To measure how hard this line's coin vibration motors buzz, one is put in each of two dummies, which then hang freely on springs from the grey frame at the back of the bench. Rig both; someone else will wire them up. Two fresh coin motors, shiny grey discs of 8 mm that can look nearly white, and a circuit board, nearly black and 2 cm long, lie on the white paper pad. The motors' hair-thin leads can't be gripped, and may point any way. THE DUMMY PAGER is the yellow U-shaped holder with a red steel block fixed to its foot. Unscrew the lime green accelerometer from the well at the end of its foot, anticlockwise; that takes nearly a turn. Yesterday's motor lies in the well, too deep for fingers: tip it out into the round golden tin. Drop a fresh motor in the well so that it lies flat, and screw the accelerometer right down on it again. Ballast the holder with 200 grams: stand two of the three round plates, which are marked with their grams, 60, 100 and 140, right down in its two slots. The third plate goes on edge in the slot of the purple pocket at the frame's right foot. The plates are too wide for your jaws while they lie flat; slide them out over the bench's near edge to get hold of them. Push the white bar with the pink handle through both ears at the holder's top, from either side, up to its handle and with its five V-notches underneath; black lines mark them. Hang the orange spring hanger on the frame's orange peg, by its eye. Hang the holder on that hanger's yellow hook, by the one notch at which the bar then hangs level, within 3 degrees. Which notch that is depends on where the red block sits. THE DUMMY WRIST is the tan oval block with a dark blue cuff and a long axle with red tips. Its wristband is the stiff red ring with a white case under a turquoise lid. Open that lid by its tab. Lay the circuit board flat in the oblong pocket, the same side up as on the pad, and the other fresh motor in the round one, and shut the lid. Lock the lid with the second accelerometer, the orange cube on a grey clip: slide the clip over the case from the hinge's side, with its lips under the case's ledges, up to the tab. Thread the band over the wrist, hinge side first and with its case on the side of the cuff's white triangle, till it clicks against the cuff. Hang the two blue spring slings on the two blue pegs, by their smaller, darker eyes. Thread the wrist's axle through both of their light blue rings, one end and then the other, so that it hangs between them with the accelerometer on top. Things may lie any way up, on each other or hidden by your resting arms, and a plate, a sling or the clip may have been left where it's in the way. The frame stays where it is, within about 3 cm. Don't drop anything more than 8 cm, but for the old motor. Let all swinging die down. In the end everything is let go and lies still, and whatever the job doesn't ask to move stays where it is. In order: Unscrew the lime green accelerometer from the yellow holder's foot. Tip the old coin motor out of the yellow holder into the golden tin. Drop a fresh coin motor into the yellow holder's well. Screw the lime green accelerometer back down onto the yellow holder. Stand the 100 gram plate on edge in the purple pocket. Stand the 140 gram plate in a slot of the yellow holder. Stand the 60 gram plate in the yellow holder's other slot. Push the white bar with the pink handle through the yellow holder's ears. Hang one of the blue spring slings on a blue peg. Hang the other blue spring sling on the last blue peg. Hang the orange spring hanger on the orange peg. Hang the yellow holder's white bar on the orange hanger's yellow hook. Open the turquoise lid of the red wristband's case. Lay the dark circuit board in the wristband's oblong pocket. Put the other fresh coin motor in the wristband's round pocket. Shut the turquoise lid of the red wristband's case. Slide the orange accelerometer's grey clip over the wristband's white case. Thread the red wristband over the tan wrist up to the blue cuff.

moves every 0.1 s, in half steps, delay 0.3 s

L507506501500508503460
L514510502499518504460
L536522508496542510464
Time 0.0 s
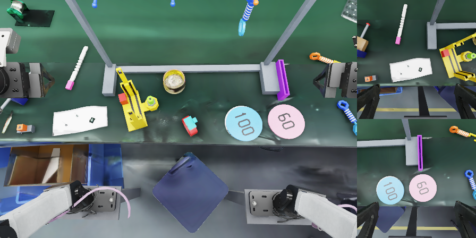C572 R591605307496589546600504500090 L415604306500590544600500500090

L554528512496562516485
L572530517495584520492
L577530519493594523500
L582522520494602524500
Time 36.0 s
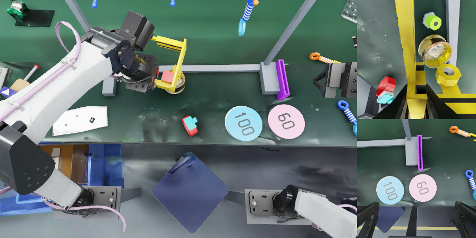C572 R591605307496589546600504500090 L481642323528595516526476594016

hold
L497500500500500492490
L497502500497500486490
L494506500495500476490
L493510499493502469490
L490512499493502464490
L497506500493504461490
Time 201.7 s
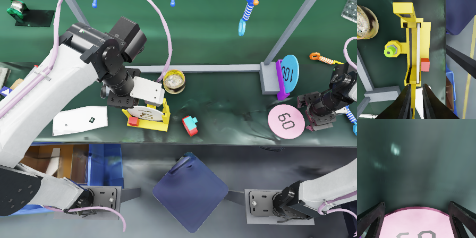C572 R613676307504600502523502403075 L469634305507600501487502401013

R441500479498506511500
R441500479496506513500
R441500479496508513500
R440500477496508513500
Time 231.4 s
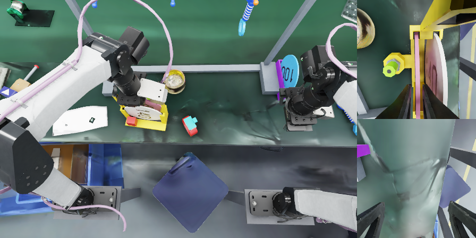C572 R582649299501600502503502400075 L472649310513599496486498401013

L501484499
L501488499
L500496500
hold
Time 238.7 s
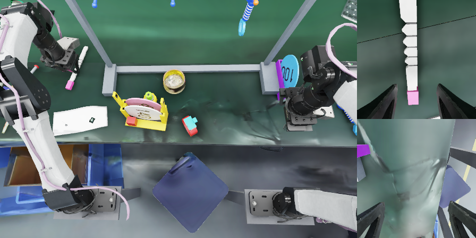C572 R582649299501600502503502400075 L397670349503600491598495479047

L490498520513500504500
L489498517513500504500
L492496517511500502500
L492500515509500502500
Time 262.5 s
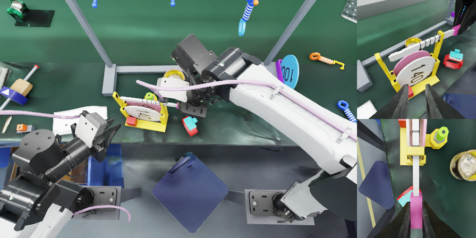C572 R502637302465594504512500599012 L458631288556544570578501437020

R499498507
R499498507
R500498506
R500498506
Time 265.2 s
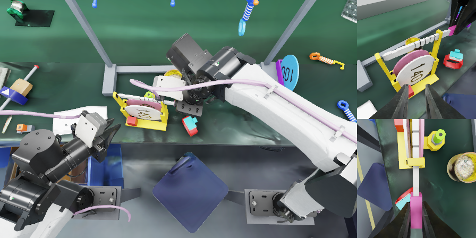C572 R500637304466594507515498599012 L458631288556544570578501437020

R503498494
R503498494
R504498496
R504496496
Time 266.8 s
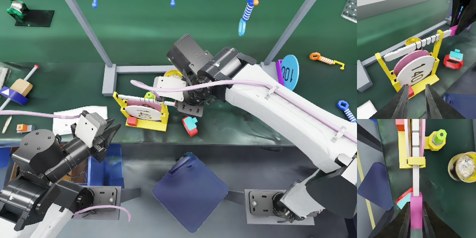C572 R500636303466594506514498599012 L458631288556544570578501437020

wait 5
R496498502
R493498502
R492498503
R492498506
R488498508
R486498509
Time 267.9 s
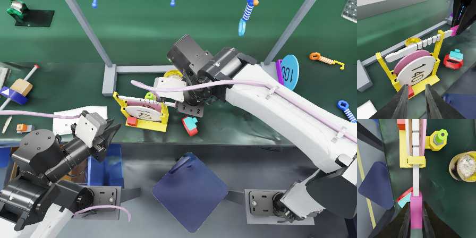C572 R500636303467594505513499599012 L458631288556544570578501437020

R485500508
R483504509
R483506509
R482508511
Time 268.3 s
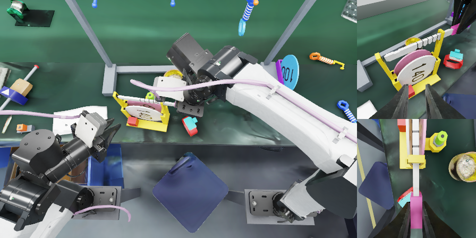C572 R500635302466594506513499599012 L458631288556544570578501437020

R482512511
R482514511
R485516511
R485516511
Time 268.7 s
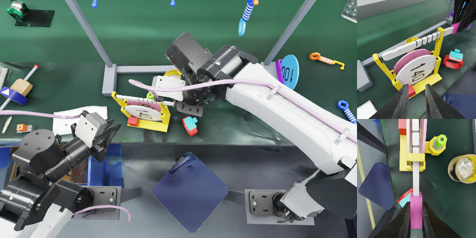C572 R499634302466594506513498599012 L458631288556544570578501437020

R488516510
R488518510
R489518509
R490516508
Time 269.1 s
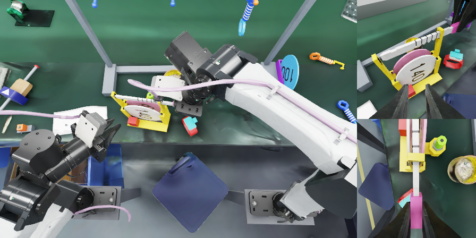C572 R499634302465594506512498599012 L458631288556544570578501437020

R493510507
R495510506
R496510504
R500510503
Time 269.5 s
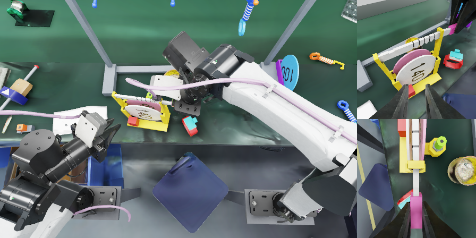C572 R498635303466594506513499599012 L458631288556544570578501437020

R501508501
R504508498
R506506497
R506506497
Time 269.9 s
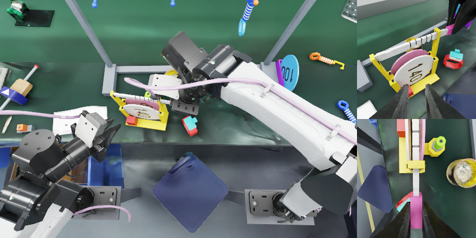C572 R497635304465593507514498599012 L458631288556544570578501437020

R506506497
R506506497
R506506497
R506506497
R506506497
R506506497
R507506495
R508504497
R510500495
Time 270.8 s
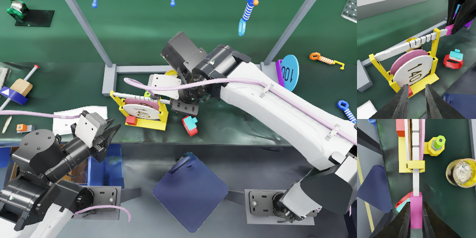C572 R497635304465593507514497599012 L458631288556544570578501437020

R508494497
R511494497
R515494495
R515492495
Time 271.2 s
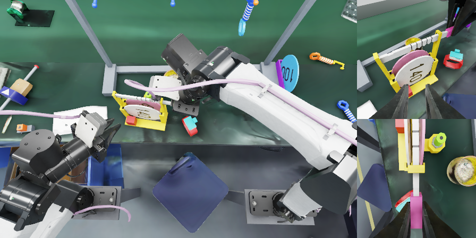C572 R498637304466594507514498599012 L458631288556544570578501437020

R515492492
R515492492
R515492492
R515492492
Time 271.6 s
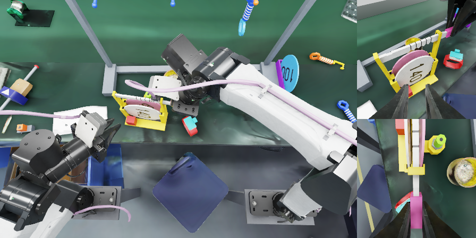C572 R497637304465594507514498599012 L458631288556544570578501437020

R515492492
R515492492
R512492492
R510492495
R507492495
R503492497
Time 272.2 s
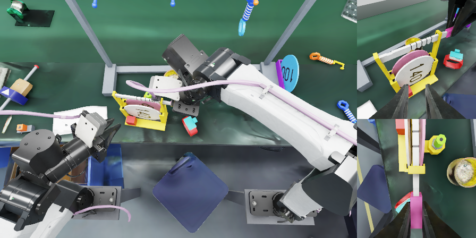C572 R498637304465593507514497599012 L458631288556544570578501437020

R500492497
R496492499
R496494499
R496494502
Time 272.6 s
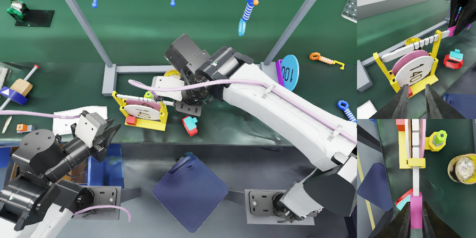C572 R499637303466594506514498599012 L458631288556544570578501437020

R496496502
R496496502
R496496502
R496496502
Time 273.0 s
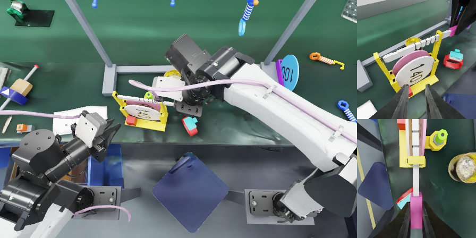C572 R500636303467594506514499599012 L458631288556544570578501437020

R497496503
R497496503
R497496503
R496496502
R496496502
R496496502
R496496502
R496496502503502503490
R494496503
R494496503
R494496503
R494496503
R496496502
R496496504
R497496503
R497498503
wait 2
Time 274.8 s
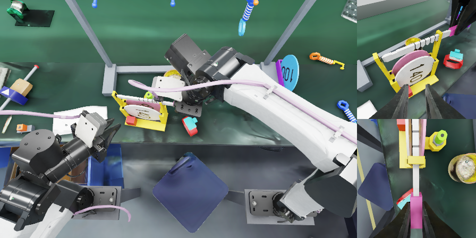C572 R499636303466594506514498599012 L458631288556544570578501437020

hold
hold
R501500501499502499490
R499498501
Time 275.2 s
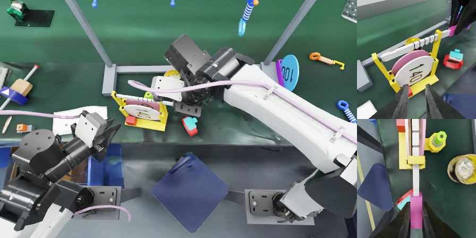C572 R499636303466594507514498599012 L458631288556544570578501437020

R499498501500504497490
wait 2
R496496502
R497498503
hold
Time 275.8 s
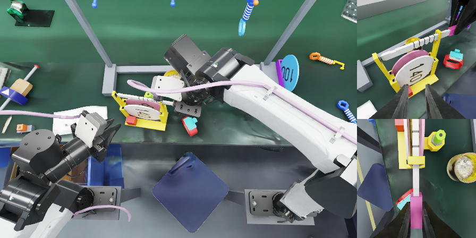C572 R499636303467594508516497599012 L458631288556544570578501437020

R501506501
R500508500
R499508501
R499508501
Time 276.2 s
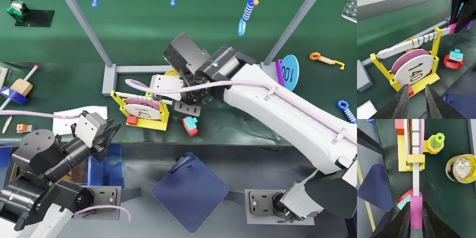C572 R499635303466594508516497599012 L458631288556544570578501437020

R499508501
R500508500
R499508501
R500508500
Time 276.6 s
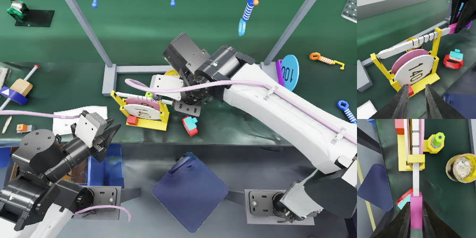C572 R499635303467594508516497599012 L458631288556544570578501437020

R500506500
hold
hold
hold
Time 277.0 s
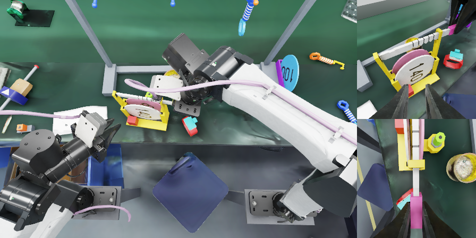C572 R499635303467594508516497599012 L458631288556544570578501437020

hold
R501502499
R503500500499498499490
R504500498
R504500498498498496490
R504500498
R504500498
R504498498
R503496497
R503496497
R504496498
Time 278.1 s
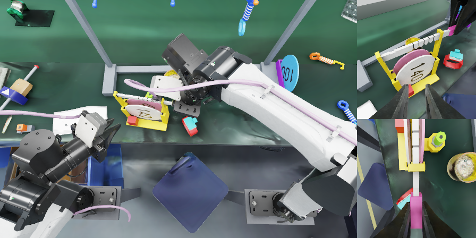C572 R499636303468594507516498599012 L458631288556544570578501437020

R504496498
R504496498
R503496497
hold
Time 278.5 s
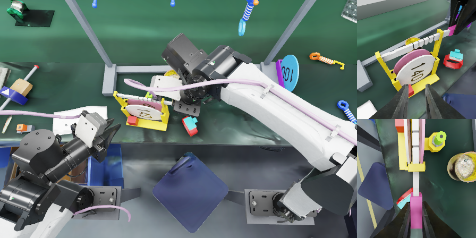C572 R499636303468595507516498599012 L458631288556544570578501437020

hold
hold
hold
R504498501
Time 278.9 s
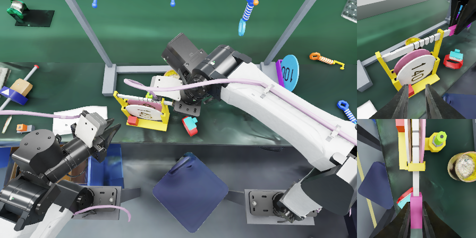C572 R499636303469595507515498599012 L458631288556544570578501437020

R506498500
R508498500
R511498497501500501490
R510498498
R510498498
R510498498
R510498498
R511498497
R508498497
R508498497
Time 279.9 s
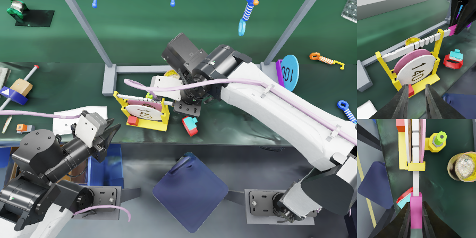C572 R499636303469595507515498599012 L458631288556544570578501437020

R501496499
R501494499
R500496500
R500496500
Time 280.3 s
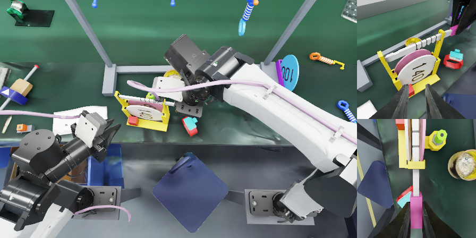C572 R500636303469595507515498599012 L458631288556544570578501437020

R497496500
R499496501
R497496500
R499496501
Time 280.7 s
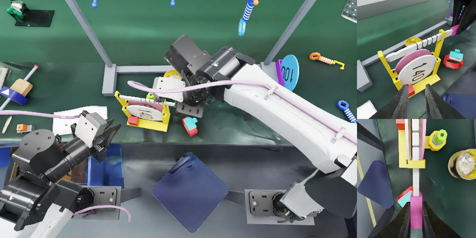C572 R501636303469595507515498599012 L458631288556544570578501437020

R499496501
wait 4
R500498500500502503490
hold
R503500500
hold
R500506500
R497506500
R496504499
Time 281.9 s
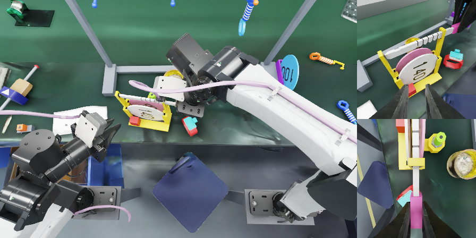C572 R501635303468594508515497599012 L458631288556544570578501437020

R496504499
R494504500
R496504499
R496504499
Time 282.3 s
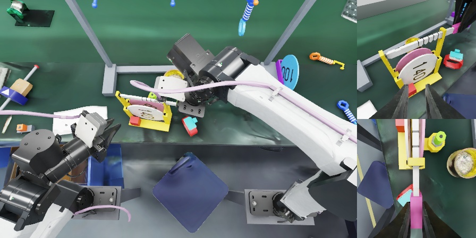C572 R502635303468594508516497599012 L458631288556544570578501437020

R497504500
R499504499
R499504499
R499504499
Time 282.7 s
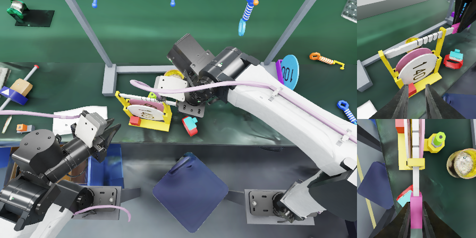C572 R501635303468594508516497599012 L458631288556544570578501437020

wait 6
R497502500
R494502500
R493502502
R493502502
R492502503
R490502505
R487502505
R487502505
R487502505
R489502503
